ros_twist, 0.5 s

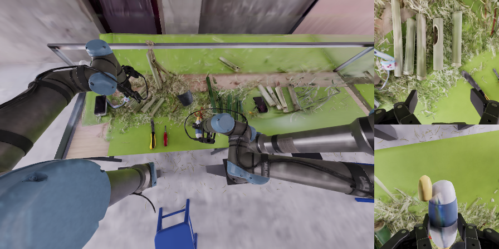R 282 -113 110, 28 14 -95, 13 97 18, 48. L 469 296 193, 0 -1 -100, -52 -85 1, 87. Camera 48 15 760, 38 -7 -92, -8 -100 4

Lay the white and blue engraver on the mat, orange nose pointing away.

right_twist: {linear: {x: -0.011, y: 0.025, z: -0.130}, angular: {x: 0.02, y: -0.02, z: 0.14}}
right_gripper: {position: 0.007}
left_twist: {linear: {x: 0.000, y: 0.000, z: 0.000}, angular: {x: 0.00, y: 0.00, z: 0.00}}
left_gripper: {position: 0.088}
